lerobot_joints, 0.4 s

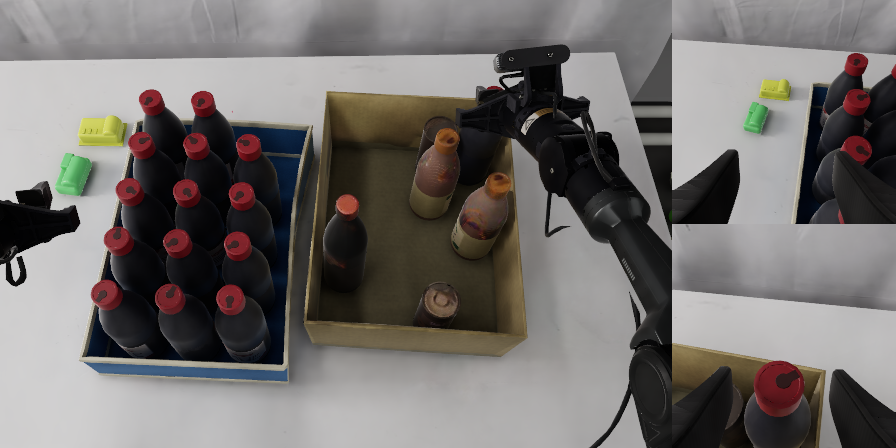R joints 7 103 -75 3 11 -2, 520 -242 224, 84 9 -54, 11 -99 0, 53. L joints 8 61 -58 -3 40 2, 317 324 315, 80 8 -59, 10 -100 0, 54. Camera -3 0 865, 46 -2 -89, -2 -100 1
{"right_j1.pos": 6.6, "right_j2.pos": 103.3, "right_j3.pos": -75.4, "right_j4.pos": 2.5, "right_j5.pos": 11.3, "right_j6.pos": -2.2, "right_grip.pos": 53, "left_j1.pos": 8.2, "left_j2.pos": 61.3, "left_j3.pos": -57.9, "left_j4.pos": -3.1, "left_j5.pos": 39.6, "left_j6.pos": 2.4, "left_grip.pos": 54}

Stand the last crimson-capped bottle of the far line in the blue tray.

{"right_j1.pos": 6.6, "right_j2.pos": 103.3, "right_j3.pos": -75.4, "right_j4.pos": 2.8, "right_j5.pos": 11.3, "right_j6.pos": -2.5, "right_grip.pos": 55, "left_j1.pos": 11.0, "left_j2.pos": 59.8, "left_j3.pos": -56.5, "left_j4.pos": -4.7, "left_j5.pos": 43.8, "left_j6.pos": 4.6, "left_grip.pos": 54}
